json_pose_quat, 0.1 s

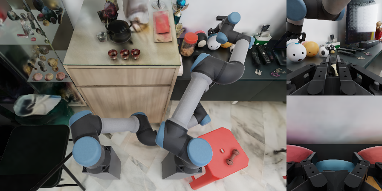R 954 -582 221, 51 1 -86, -1 -100 -1, 74. L 552 -523 234, 66 -75 7, -75 -66 0, 13. Camera -152 18 1104, 51 -2 -86, 0 -100 2
{"right": {"position": [0.954, -0.582, 0.221], "rotation": [0.004, -0.965, 0.004, -0.263], "gripper": 0.074}, "left": {"position": [0.552, -0.523, 0.234], "rotation": [0.302, 0.620, -0.283, 0.667], "gripper": 0.013}}

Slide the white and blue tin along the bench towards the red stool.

{"right": {"position": [0.932, -0.582, 0.229], "rotation": [0.001, -0.972, 0.003, -0.233]}, "left": {"gripper": 0.000}}
